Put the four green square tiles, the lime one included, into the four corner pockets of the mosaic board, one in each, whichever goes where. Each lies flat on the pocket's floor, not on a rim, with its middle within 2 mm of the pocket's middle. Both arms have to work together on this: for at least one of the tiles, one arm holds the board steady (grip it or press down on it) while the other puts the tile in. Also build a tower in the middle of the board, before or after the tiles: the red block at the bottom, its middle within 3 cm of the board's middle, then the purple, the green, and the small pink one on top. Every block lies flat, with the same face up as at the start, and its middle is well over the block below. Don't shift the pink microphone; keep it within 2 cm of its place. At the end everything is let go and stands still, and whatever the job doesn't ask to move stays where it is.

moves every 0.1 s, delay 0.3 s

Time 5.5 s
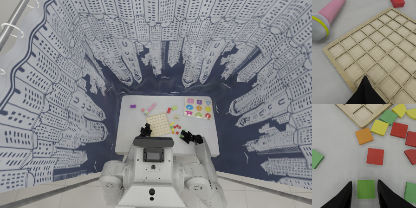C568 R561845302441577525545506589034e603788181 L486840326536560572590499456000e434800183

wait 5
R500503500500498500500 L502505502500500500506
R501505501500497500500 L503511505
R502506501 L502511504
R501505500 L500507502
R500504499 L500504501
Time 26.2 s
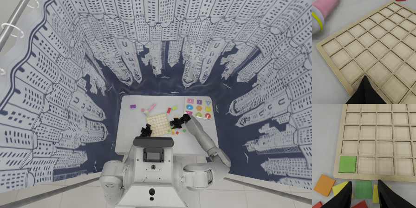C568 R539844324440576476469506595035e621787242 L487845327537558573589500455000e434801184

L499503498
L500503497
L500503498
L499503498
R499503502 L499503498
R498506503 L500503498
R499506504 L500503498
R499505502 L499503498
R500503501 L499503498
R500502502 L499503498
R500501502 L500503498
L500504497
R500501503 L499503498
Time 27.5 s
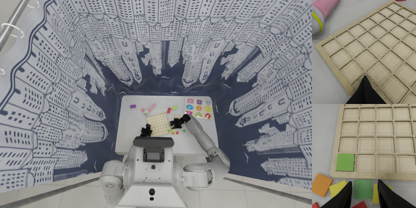C568 R539846324440576476470506595035e621787242 L487845327537558573589500455000e434801184

R499501504 L499503498
R499501504501500499507 L499503498
R499501504501499499507 L500503498
R499501502501499500505 L500503498
R500501502 L499503498
R499496500 L499503498
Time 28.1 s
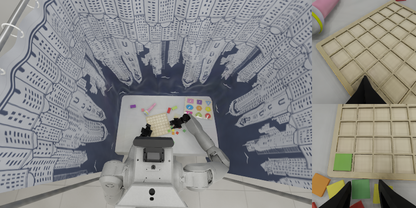C568 R539846325440576476470506595038e620788242 L487845327537558573589500455000e434801184

R498491499 L500503498
R499490498 L500503498
R500491498 L499503498
R503495497 L499503498
R504499495 L499503498
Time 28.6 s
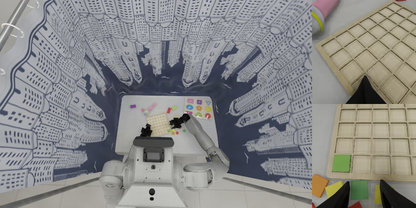C568 R538845325440576476470506595041e620788243 L487845327537558573589500455000e434801184

R505500494 L500503498
R503502495499500500493 L500503498
R501503497499500500493 L499503498
L499503498
L500503498
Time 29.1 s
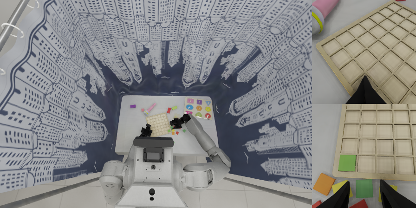C568 R539844323441577476469506595040e621787242 L487845327537558573589500455000e434801184

L500503498
L499503498
L499503498
L500503498
L500503498
L499503498
L499503498
L499504497
L499503498
L500503498
L500503498
L499503498
L499503498
R499502502 L500503498
R498504504 L500503498
R499504505 L499503498
R499504503 L499503498
R501502503 L500503498
R500502502 L500503498
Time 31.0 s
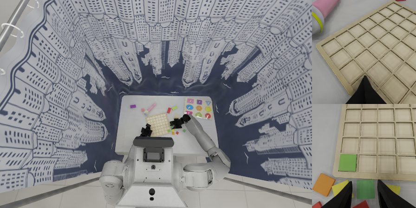C568 R539846323440576476469506595034e621787242 L487845327537558573589500455000e434801184

R500501502 L499503498
R500501502 L499503498
R500501502501500499495 L500503498
R500501502501500499495 L500503498
R500500502501500500492 L499503498
R500499502501500500492 L499503498
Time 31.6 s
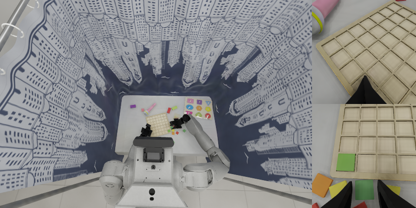C568 R539847324440576476470506595033e620788242 L487845327537558573589500455000e434801184

R500499502501500500492 L500503498
R501500501500500500492 L500503498
R501500501500500500495 L499503498
R500500501500500500495 L499503498
R500490500500500500506 L500503498
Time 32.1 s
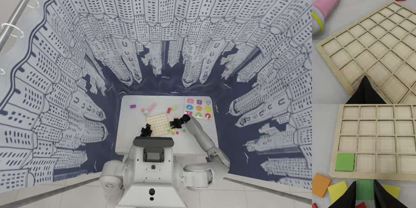C568 R539847324440576476470506595023e620788242 L487845327537558573589500455000e434801184

R500479500 L500503498
R496479506 L499503498
R492483514500501500500 L499503498
R485488526 L499503498
R481492531500502501500 L499503498
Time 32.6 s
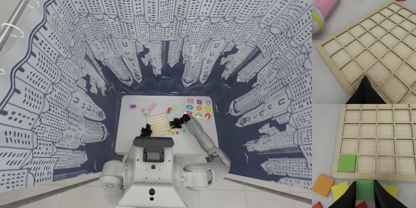C568 R538844324441577476469506595023e620787243 L487845327536558573589500455000e434801184

R482493530 L500503498
R481496527500502500500 L500503498
R481498529 L500503498
R482497528e485501527 L499503498
R483497526500501501500e487499525 L499503498
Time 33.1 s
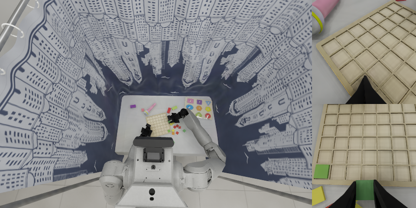C568 R532838337439576478472505596023e615789252 L487845327536558573589500455000e434801184

R489500523 L500503498
R490502520500502500500 L500503498
R491501516 L499503498
R492501512 L499503498
R494502507 L499503498
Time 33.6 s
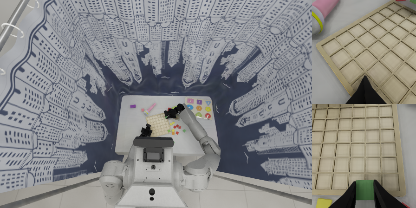C568 R525839348440577478473506596023e607790263 L487845327536558573589500455000e434801184

R496504505 L500503498
R498505504e500497506 L500503498
R498506504e501497506 L499503498
R499505505 L499503498
R500505505 L500503498
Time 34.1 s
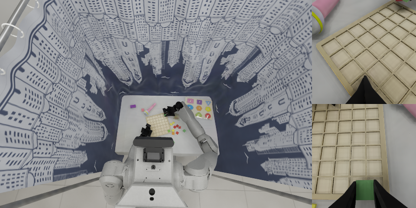C568 R522840353439577479475506597023e604791267 L487845327536558573589500455000e434801184

R499504504 L500503498
R498501502 L500503498
L499503498
L499503498
L500503498
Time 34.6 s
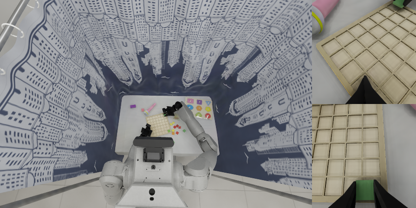C568 R522843354440577479474506596023e603790269 L487845327536558573589500455000e434801184

L500503498
L499503498
L500503498
L500503498
L499503498
L499503498
L500503498
L500503498
L499503498
L499503498
L500503498
R499501502 L500503498
R498503504 L499503498
R497503505 L499503498
R497502504 L500503498
R498502503 L500503498
R499502502 L499503498
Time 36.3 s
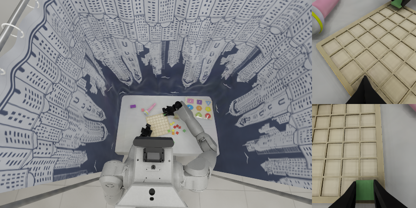C568 R522844356439577479475506596023e602791270 L487845327536558573589500455000e434801184

L499503498
L500503498
L500503498
L500503498
L500503498
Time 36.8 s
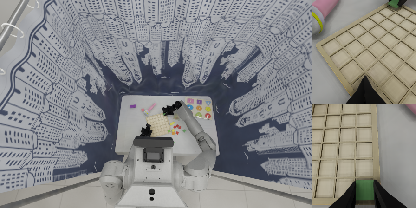C568 R521844357439576479475506597023e601791271 L487845327536558573589500455000e434801184

L499503498
L499503498
L500503498
L499503498
L499503498
L500503498
L500503498
L499503498
L499503498
L500503498
R501497497 L500503498
R501494493 L499503498
R501499496 L499503498
R502505500 L500503498
R502506501 L500503498
R500503501 L499503498
R499503500 L499503498
R499502500 L500503498
L500503498
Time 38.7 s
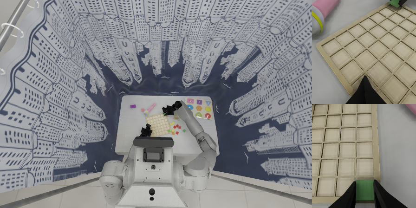C568 R522844357439577480475506597023e601791271 L487845327536558573589500455000e434801184

R500502499 L499503498
R500502499 L499503498
R500502499 L500503498
L500503498
L499503498
L499503498
L500503498
L500503498
L499503498
L499503498
L500503498
L500503498
L499503498
R501497497 L499503498
R502495494 L500503498
R502498497 L500503498
R502504500 L500503498
R501504502 L499503498
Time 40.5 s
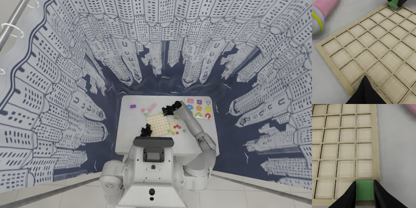C568 R521844357439576479474505597023e601791271 L487845327536558573589500455000e434801184

R500503502 L499503498
R499501501 L500503498
L500503498
L499503498
L499503498
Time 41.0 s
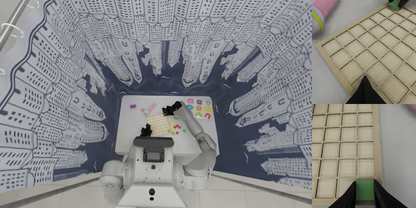C568 R521845356439577479475506597023e601791270 L487845327536558573589500455000e434801184

L500503498
L500503498
L499503498
L499503498
L500503498
L500503498
L499503498
L499503498
L500503498
L500503498
L499503498
L499503498
R500500501500501500514 L500503498499500500490
R500500500500501500507 L500503498
L500503498
L500503498
L500503498
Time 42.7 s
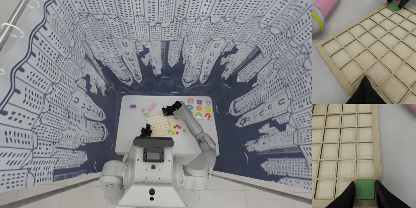C568 R521845357439576480475506597030e601791270 L487845327536558573589500455000e434801184

L499503498
L499503498
R500494500 L500503498
R500488500 L500503498
R502487494500503500500 L501500500
R505489488500507500500 L502496503
R510493475500513500514 L500487500
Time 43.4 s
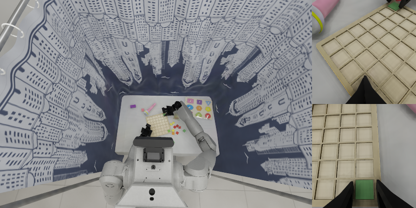C568 R521844356439577480475506597031e602791269 L487845327536558573589500455000e434801184

R512499466499515500514 L498477498
R510503469498510500508 L499478500
R505505480498504500500 L501480505504501499500
R505500483499507500500 L495478517506498498500
R504497487500508500500 L495478518506497498500
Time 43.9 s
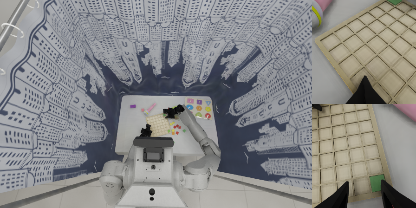C568 R523839349437577492493504600043e608791259 L486845324535563569589499455000e434801183

R508498477499509500500 L492475523506496498500
R508503480499508500500 L497476520506497498500
R503504480498503500500 L501477518507498498500
R504501482499506500500 L492477525507496499540
R507497481500511500500 L481476534507492499540
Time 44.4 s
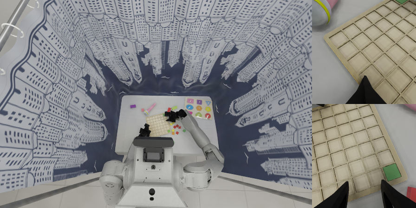C568 R526838343436577501507504600044e613792247 L483844325533564570591499458000e434800183

R508498472499512501500 L476475542508490498540
R505505476498506500500 L488478531507494498540
R503505476498506500500 L489482528506495498540
R506500478499510500500 L483482533506493498526
R508497474500512501500 L477483538506491499509
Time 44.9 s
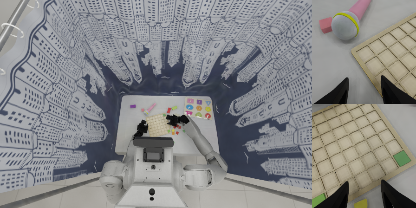C568 R529836334437577512522504597044e616792233 L475840335526561575595500467051e438803187

R503504476498506501500 L487479531507494499500
R502504475498506501500 L489480530507494499500
R506500477499510500500 L483483533506493499500
R508498473499513500500 L476484538506491499500
R501503476498507501500e490501467 L485479531507494499500
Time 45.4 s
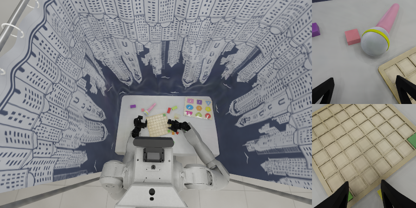C568 R532837325439577520537505593044e617791218 L467839345518559579598501478084e443806195

R499504476498507502500e487500466 L488480530507494499500
R503500477499510501500 L484483532506493499500
R507499474499512501500 L477484537506491499500e502507530
R501502477498507501500 L484479531507494499500e495505523
R501503478498507501500 L486480530507495500500
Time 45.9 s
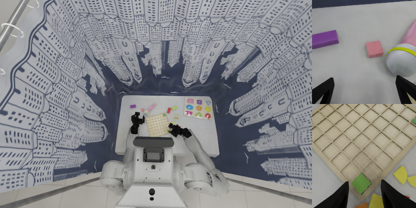C568 R535837316444577531552504585044e613790202 L458839355508558581599500489084e447808202

R505499479500510501500 L479484533507492500500
R506498474500513501500 L475487537507490500500
R500503476498507501500 L487480531507494500500e498503524
R499503476498507502500 L490483530507495500500e495503524
R506499480500511501500 L483489533507493500500
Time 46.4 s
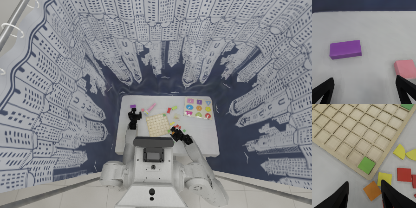C568 R540836308451577541567503574044e607788185 L447840366497557582600501503084e448810212

R508499476500513501500 L473494534506491501500
R500503478498507501500 L485485528507494500500
R500504481499507501500 L499480519507498499500
R505502486501509500500 L504481512506500499500e491500505
R505502483500509501500 L501485508505500500500e487500503
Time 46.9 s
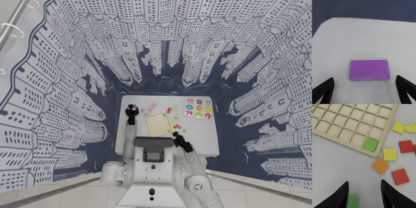C568 R542837296458577548579505562044e597782168 L437843377486555583599502515084e449812222

R502504481498507501500 L498484509505500501500
R502502487499505501500 L493484508505498501500
R499503495 L498484508505499500500
R499506499 L500487506503500500500e492500503
R499506501 L501491505e491500502
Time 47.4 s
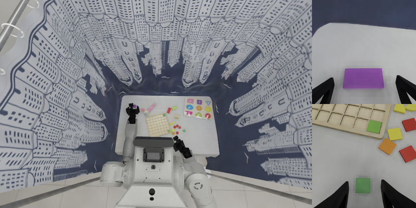C568 R543839289464577552586506551044e588778157 L439841379487553584599500515084e448812224

R499508500 L500492504
R499507501 L497494503
R500505502 L500497501
R499502502
R499500502
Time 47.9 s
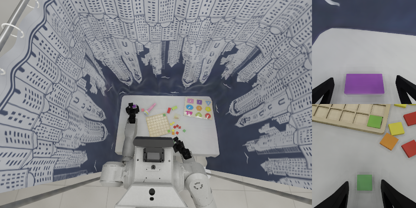C568 R543841287464577553586506550044e586777155 L439839380487551585599500515084e446812225

R499499502
hold
hold
hold
hold
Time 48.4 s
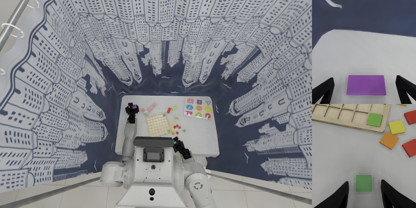C568 R543842288464577553586506550044e586777155 L439839380487551585599500516084e446812225

hold
R497507502500501500495
R495514503500501500495
R496513503500500500493
R500508502
R501504501
R502503500
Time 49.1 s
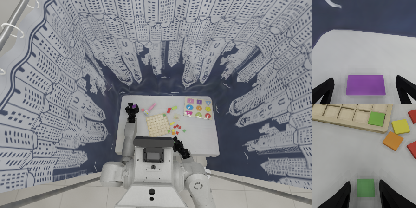C568 R542846289464577553587506549038e584779156 L439839380487551585599500516084e446812225

R501502500
R501502500
R501501500500500500495
R501501500500500500495
R501501500500500500492
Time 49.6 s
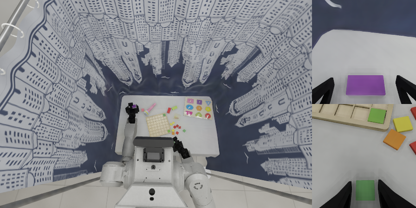C568 R542847289464577553587506550036e584779157 L439839380487551585599500516084e446812225

R501501499500500500492
R501501499500501500492
R501501499500501499492
R501501499500500499492e505499502
R500500500500500500495e506499502
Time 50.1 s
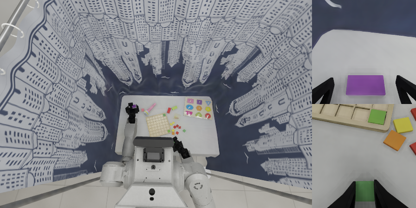C568 R542847289464576554587506550024e584780157 L439839380487551585599500516084e446812225

R500501499499500500506
R500494499
R500487499
R495486501500496500500
R490487503501491501500
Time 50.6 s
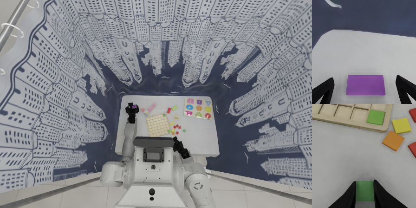C568 R542847289465577554587505549023e585779157 L439839380487551585599500516084e446812225

R485491505501486500500
R479491509501482500500
R476491511501480500500
R479492513502481499500
R479494512502481499500
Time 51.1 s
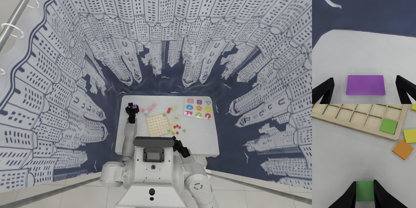C568 R537843289457577547579507561023e593780162 L439839380487551585599500516084e446812225

R479495511501481500500
R480495513501481499500
R480495514502481499500
R478494513502480500500
R478495513502480500500
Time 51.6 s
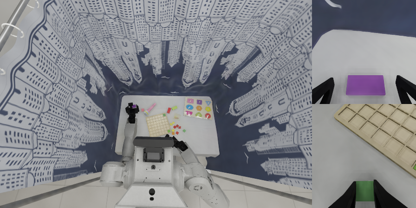C568 R524841292443577530554507584023e608785182 L439839380487551585599500516084e446812225

R477495515502479500500e509511555
R475495515502478500500e504512557
R474495515502477500500e500512559
R472495515502476500500e496512561
R471496516502476500500e492512562
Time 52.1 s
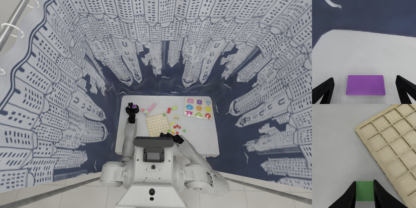C568 R513840295437577511525508596023e614790204 L439839380487551585599500516084e446812225

R470496516502476500500e488511562
R477495514502482500500e489508547
R479496513502483500500e488507543
R482497513502486501500
R486498511502490501500
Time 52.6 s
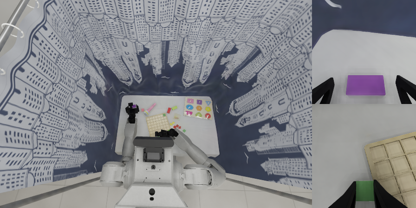C568 R503840298437577491495508600023e612795224 L439839380487551585599500516084e446812225

R490498507501493501500
R492500504500496501500
R493502503
R493503501
R492502501
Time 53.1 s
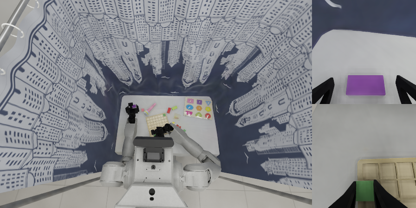C568 R496840302439577480476506597023e607797238 L439839380487551585599500516084e446812225

R492502502
R495501502
R497500501
hold
R499498499
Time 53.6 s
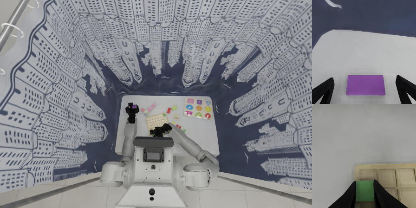C568 R493842303439577479475507597023e605798239 L439839380487551585599500516084e446812225

R499498500
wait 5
R497501499
R495503498
R494504497
R493504499
R494504501
R495503501
R496502502
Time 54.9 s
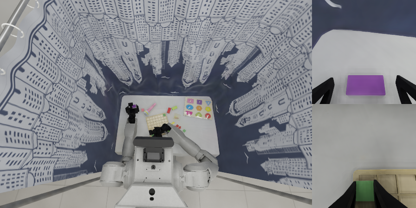C568 R491843302439576479474506596023e603799239 L439839380487551585599500516084e446812225

R498502501
hold
hold
hold
hold
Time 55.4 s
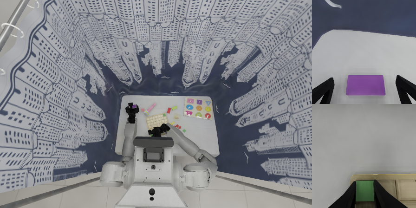C568 R489844303439576479475507596023e602800240 L439839380487551585599500516084e446812225

hold
R500500500500500500514
R500500500500500500508
hold
hold
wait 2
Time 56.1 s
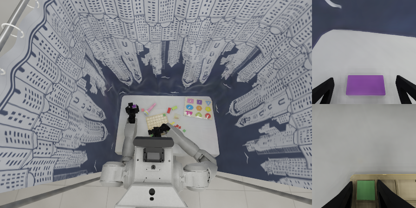C568 R489845303439576479475506597033e602800240 L439839380487551585599500516084e446812225

R500494500
R500488500
R509487502500504500500
R517487504501508500500
R531492506500512500513
R537498499498513500513
R534501496498512499508
R533501497498512499500
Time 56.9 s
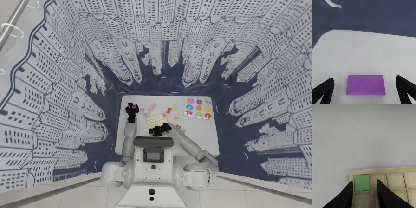C568 R493839305437576485482504598035e604799237 L439839380487551585599500516084e446812225

R534498500499513501500
R531499499499511501500
R533502497498511500500
R535500500498513500500
R530501496498511500500
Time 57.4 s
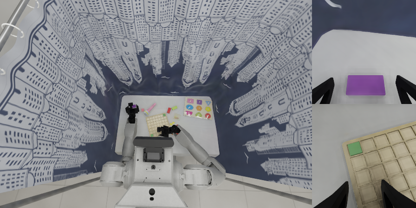C568 R510837308434576500505504600044e613794224 L439839380487551585599500516084e446812225

R532503497498511500500e505492469
R534501499498513501500e502492467
R529502498499512501500
R527502496498512501500
R530501498498513501500
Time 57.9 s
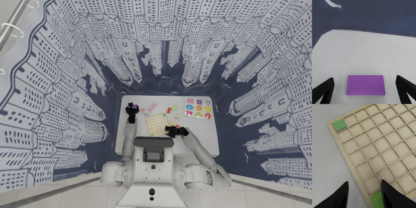C568 R527836311436575514526504596044e618789211 L439839380487551585599500516084e446812225

R529502498498512501500
R529503499499512500500
R531501501499513501500
R528502499499511501500
R529503500499512501500
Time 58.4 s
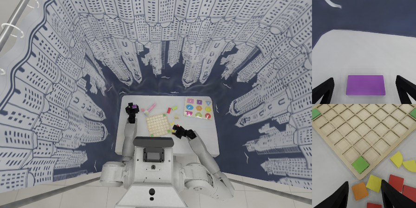C568 R544836313440575529547504588044e618785198 L439839380487551585599500516084e446812225

R531502502499513501500
R528503500499512501500
R525505500499511501500
R521506500499510501500
R519506500499508501500
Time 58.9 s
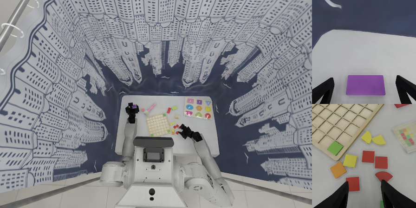C568 R559835315447574542565504576044e614784188 L439839380487551585599500516084e446812225

R515504500499506501500
R513503500499506501500
R508502500500504501500e491503495
R503506499
R500508499
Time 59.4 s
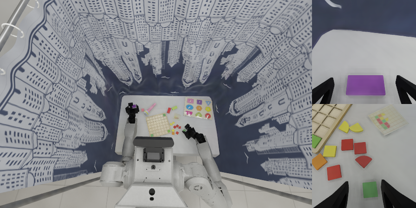C568 R569837316453573549576505565044e610785183 L439839380487551585599500516084e446812225

R500508500
R500507501
R500507500
R500504501
hold
